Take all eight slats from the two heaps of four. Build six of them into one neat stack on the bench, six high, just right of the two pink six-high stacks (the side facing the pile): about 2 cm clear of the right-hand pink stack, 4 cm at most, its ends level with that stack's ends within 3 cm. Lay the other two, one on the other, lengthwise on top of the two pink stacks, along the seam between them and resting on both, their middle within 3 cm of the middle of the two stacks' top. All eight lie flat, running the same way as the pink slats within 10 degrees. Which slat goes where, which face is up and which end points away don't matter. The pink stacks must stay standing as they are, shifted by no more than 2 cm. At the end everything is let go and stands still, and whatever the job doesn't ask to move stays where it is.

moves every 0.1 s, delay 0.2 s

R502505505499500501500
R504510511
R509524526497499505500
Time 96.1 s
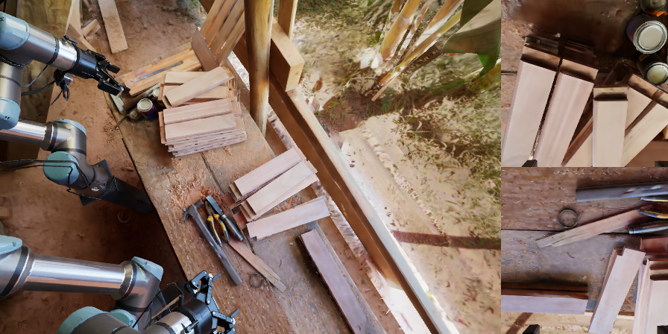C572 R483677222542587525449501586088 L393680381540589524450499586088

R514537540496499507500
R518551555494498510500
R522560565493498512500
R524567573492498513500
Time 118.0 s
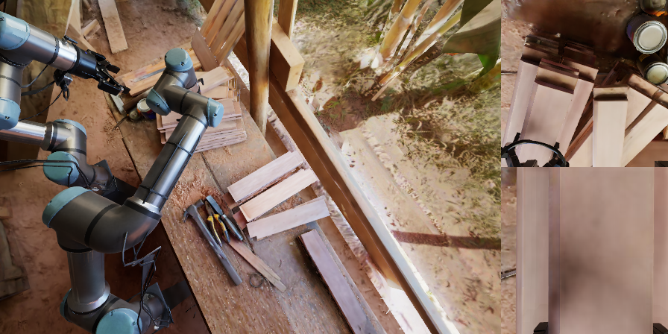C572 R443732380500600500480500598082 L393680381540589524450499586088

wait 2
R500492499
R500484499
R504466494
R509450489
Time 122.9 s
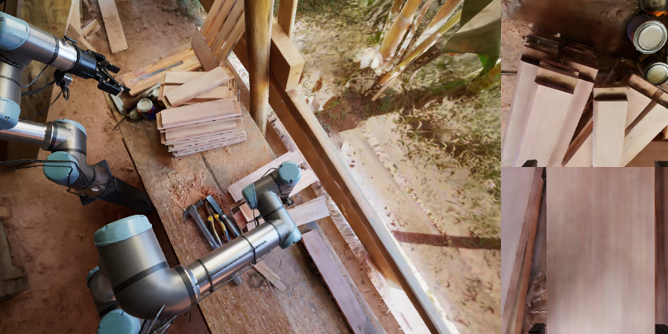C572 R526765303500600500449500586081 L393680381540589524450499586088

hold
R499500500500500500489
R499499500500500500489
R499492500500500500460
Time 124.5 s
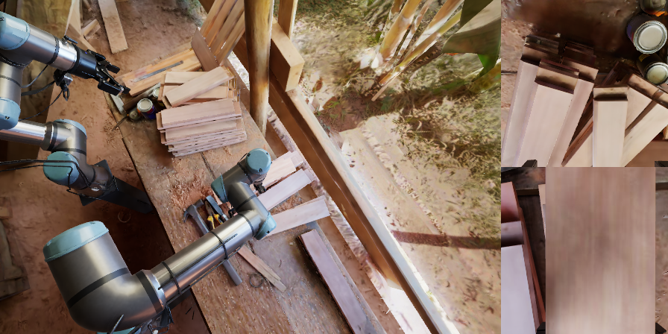C572 R494753318497599510461489592072 L393680381540589524450499586088

R399501546510513504490
R407510545509512503490
R416519543508511503490
R435535540506508502490
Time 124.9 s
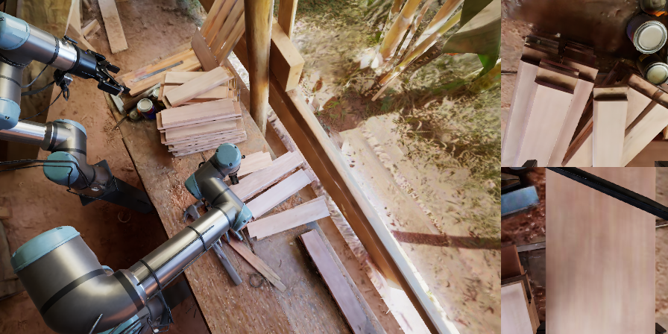C572 R470754329495598518472481594072 L393680381540589524450499586088

R451548537504505501490
R468549529502503501490
R480545522
R489532514
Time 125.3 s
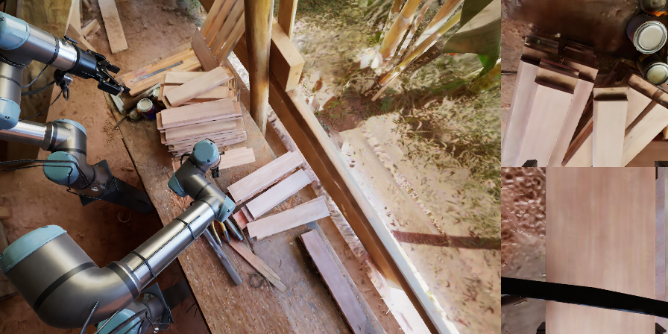C572 R455762339495597523478476595072 L393680381540589524450499586088

R494520509
R497511505
R499505502
R499502501
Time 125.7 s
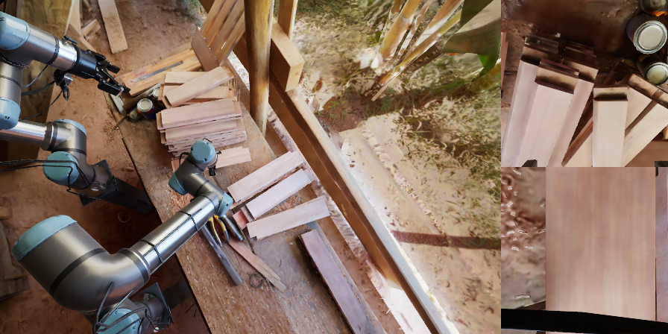C572 R453770342494597524479476595072 L393680381540589524450499586088

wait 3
R499505505
R498510509
R498515510
R499517510
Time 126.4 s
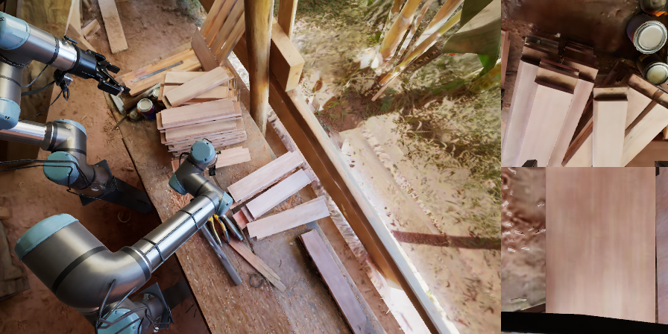C572 R452771342494597523479476595072 L393680381540589524450499586088

R499514507
R500511505
R500507503500500500514
R501504502500500500510
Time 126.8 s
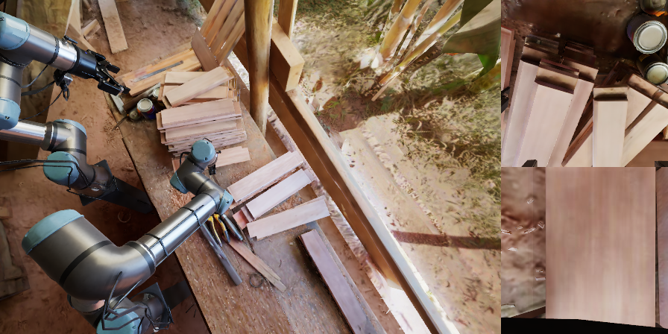C572 R452775345494597523479476595072 L393680381540589524450499586088

R501501501500500500509
R501500501500500500509
R501499501500500500509
hold
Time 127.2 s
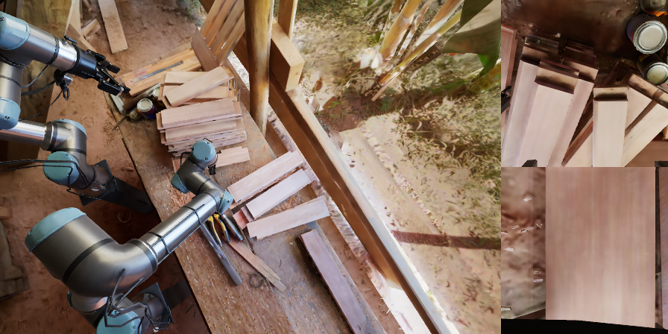C572 R452776345494597523479476595083 L393680381540589524450499586088

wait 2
R501493498
R501486496
R502467492
R504449488
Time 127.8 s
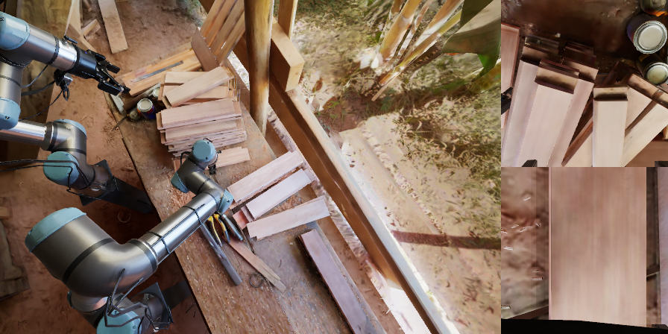C572 R452776345494597523479476595081 L393680381540589524450499586088

R508436484
R513427480
R533436474497495498500
R552447468494490497500
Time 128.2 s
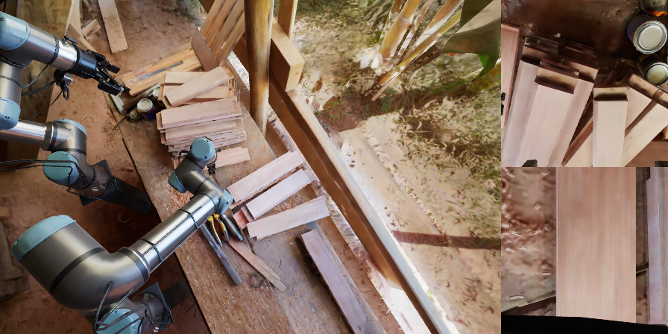C572 R453764342494597523479476595081 L393680381540589524450499586088

R572462464491486496500
R585473460489484495500
R593479459488482495500
R597485458488482495500
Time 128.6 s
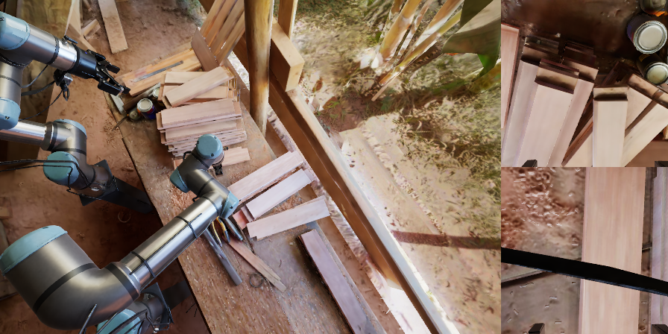C572 R466752334495598518470482594081 L393680381540589524450499586088

R595487459488482495500
R593489460488483495500
R576491467490486496500
R560493474492489497500
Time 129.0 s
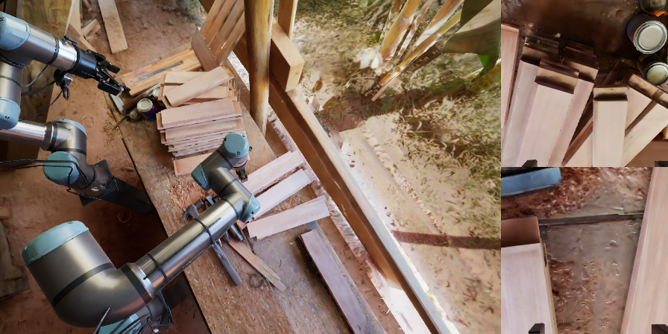C572 R489748325497600507456493590081 L393680381540589524450499586088

R539495483495493498500
R524497490497496499500
R513499494
R506500497
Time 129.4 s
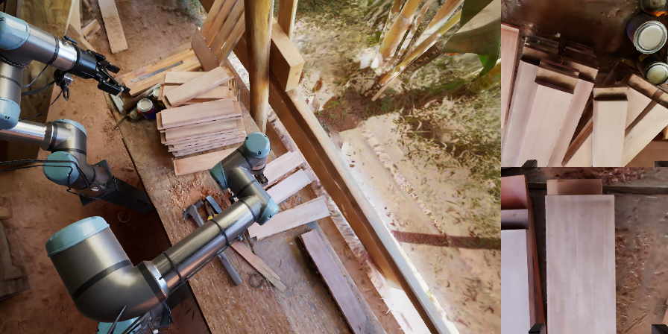C572 R502746319500600501448499586081 L393680381540589524450499586088

R503500498
R502500499
hold
hold
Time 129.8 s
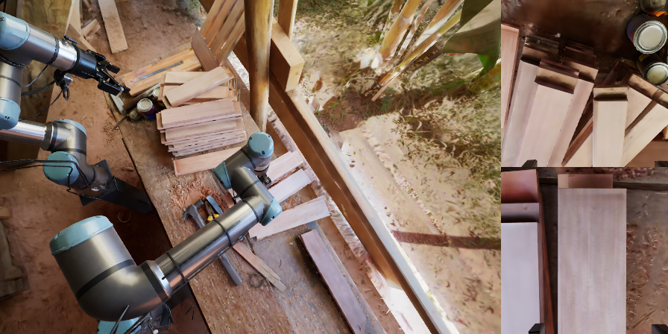C572 R504746318500600500448500585081 L393680381540589524450499586088

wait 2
R506505503
R511511506
R521522512
R530531517
R528536516
R523538514
R515535509
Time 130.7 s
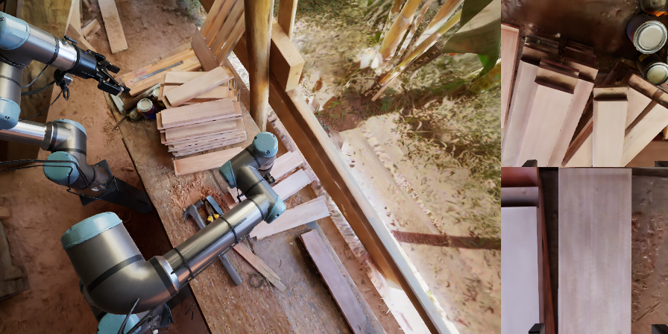C572 R509752321500600500448500585081 L393680381540589524450499586088

R509530506
R505526503
R502522502
R501520500
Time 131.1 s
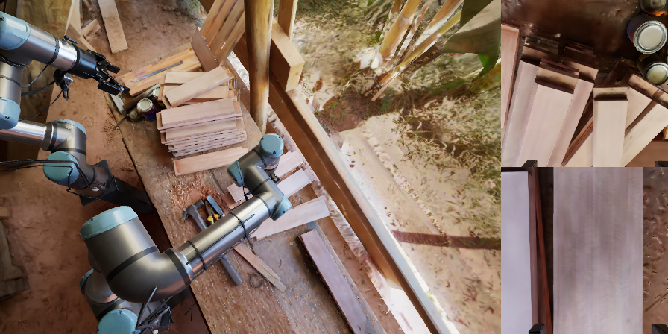C572 R513760323500600500448500585081 L393680381540589524450499586088

R500518500
R500514500
R500510500
R499506500500500500479
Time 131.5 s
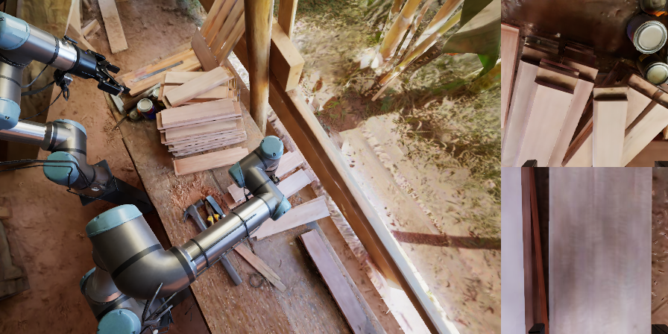C572 R513764324500600500448500585081 L393680381540589524450499586088

R499502500500500500479
R499500500500500500479
hold
R499500500500500500489
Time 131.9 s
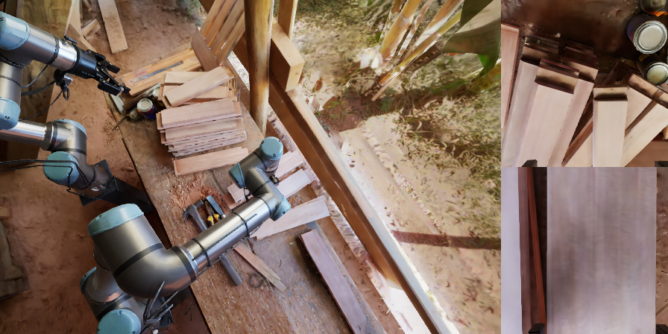C572 R513765324500600500448500585072 L393680381540589524450499586088

R499500500500500500489
R499492500500500500460
R499485500500500500460
R493467501500500500460
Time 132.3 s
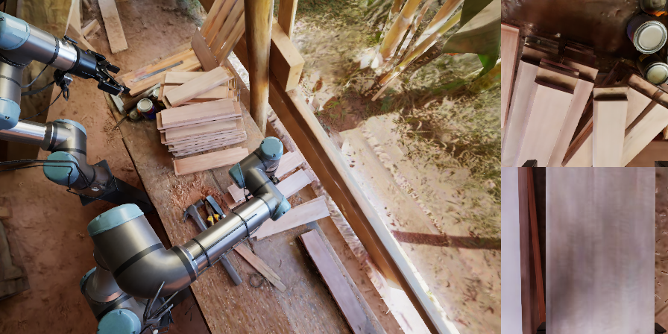C572 R513765324500600500448500585072 L393680381540589524450499586088

R487450504
R462454509504505501490
R439463514507510502490
R418477518510514503490
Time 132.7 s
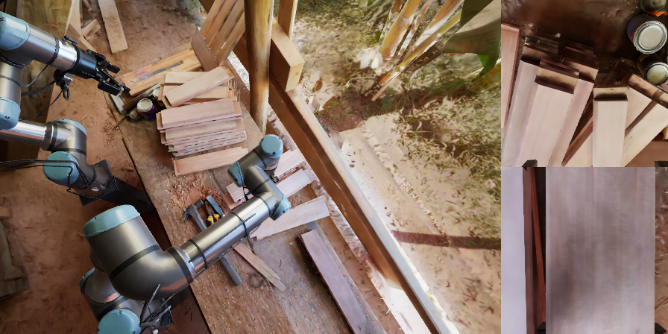C572 R511758324499600500448500585072 L393680381540589524450499586088

R404489521512516504490
R397495522512517505490
R394499523513517505490
R395503524513518505490
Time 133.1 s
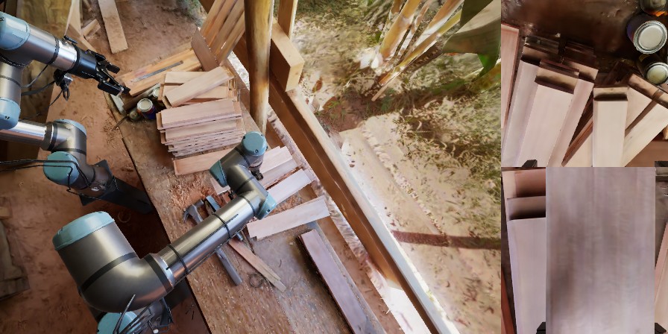C572 R491753328497600508459491591072 L393680381540589524450499586088

R397506525514520505490
R411517528511516504490
R424527531508511503490
R445530529505506502490
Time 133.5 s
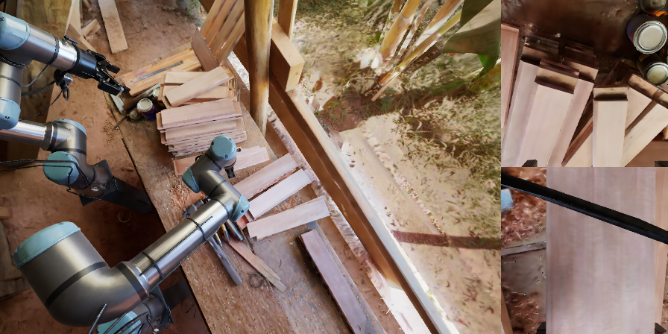C572 R467755334495598519473480594072 L393680381540589524450499586088

R463531526503503501490
R478524518
R488516511
R493509506
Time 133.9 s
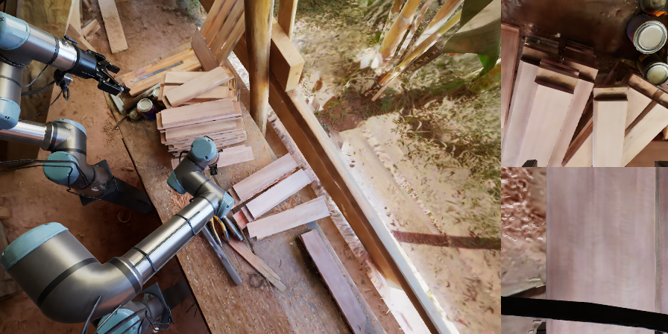C572 R454762341495597523479476595072 L393680381540589524450499586088

R496504503
R498502502
R498501501
hold
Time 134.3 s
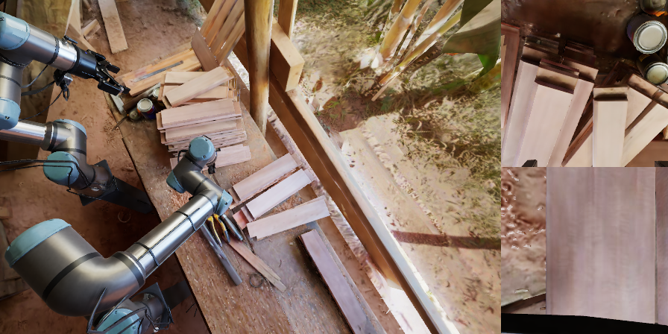C572 R453764342495597524479476595072 L393680381540589524450499586088

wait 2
R498505505
R497511509
R497515509
R498517509
R499514507
R500511504
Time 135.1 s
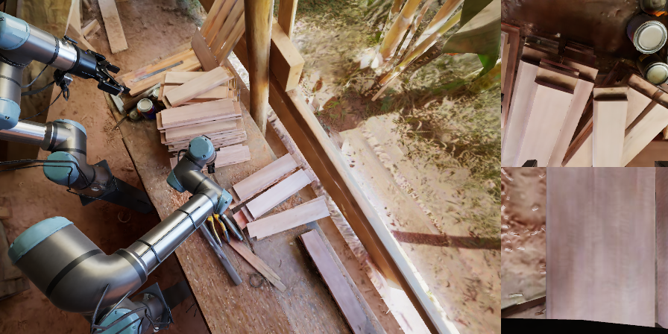C572 R452767344495597524479476595072 L393680381540589524450499586088

R500507503500500500514
R501504502500500500509
R500502501500500500509
R501500501500500500509
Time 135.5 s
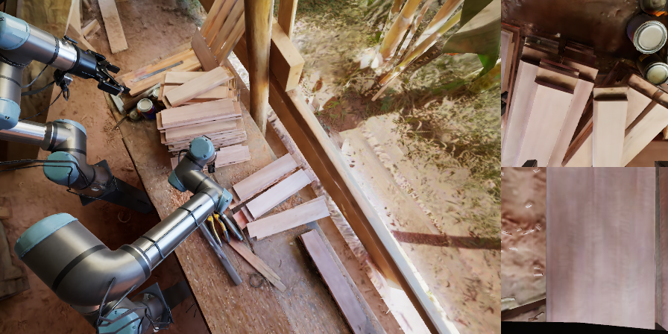C572 R452769345495597524479476595072 L393680381540589524450499586088

R501500501500500500508
hold
hold
hold
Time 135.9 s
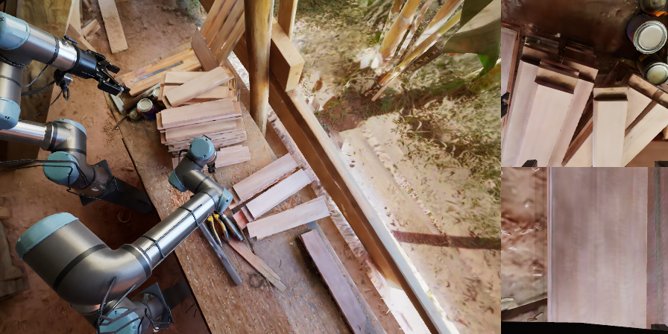C572 R452769345495597524479476595081 L393680381540589524450499586088

R500492498
R501483496
R510468487
R521454478499498499500
R543458464497494498500
R562465453494490497500
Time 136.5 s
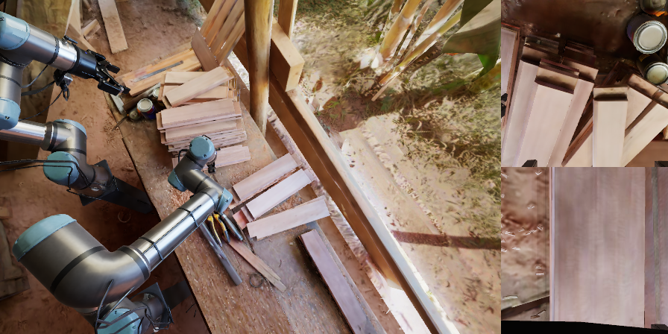C572 R453765343494597523479476595081 L393680381540589524450499586088

R578475445492488496500
R588483439491486496500
R594487436491485496500
R596489435491485496500
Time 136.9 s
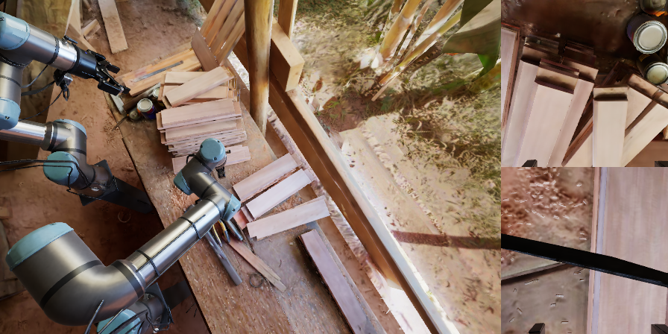C572 R468757332495598518471482594081 L393680381540589524450499586088

R598490434491485496500
R598492434490485496500
R595493436490485496500
R592493438491485496500
